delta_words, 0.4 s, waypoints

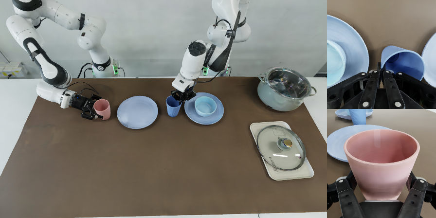R -296 851 593, 93 31 -20, -21 1 -98, 72. L 110 805 625, -9 100 -1, -99 -9 -10, 5. Camera 899, 2 81 59, 100 -2 0

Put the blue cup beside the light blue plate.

R near 2 tipaway 0 close 40 L right 2 up 2 away 1 ccw 1 tipright 1 close 5
